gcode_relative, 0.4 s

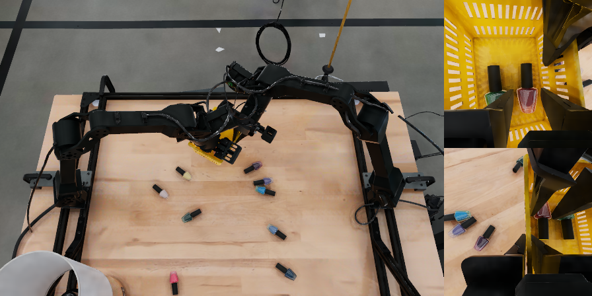R 152 -28 111, -42 41 -81, 50 85 17, 2. L 130 22 106, 18 -32 -93, -58 -80 16, 32. Camera -294 1 1034, 41 1 -91, 0 -100 -1

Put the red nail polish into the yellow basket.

T1 G91 G1 X0.0 Y0.0 Z0.0 A0.0 B0.0 C0.0 S0.0
T2 G91 G1 X0.3 Y0.0 Z10.6 A0.0 B0.0 C0.0 S32.3
